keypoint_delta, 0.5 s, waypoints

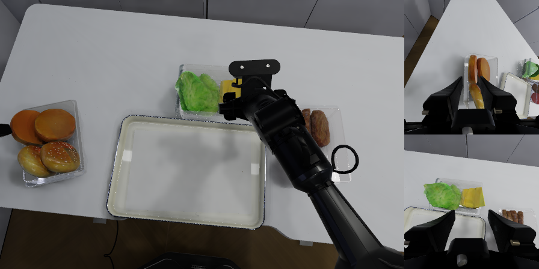R 107 596 283, -3 84 55, 100 -1 6, 72. L -448 650 227, 31 83 46, 86 -45 24, 37. Camera 759, 1 95 33, 100 -1 0

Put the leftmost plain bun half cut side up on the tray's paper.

R500500500504500501495500500 L504531520511497490521497495
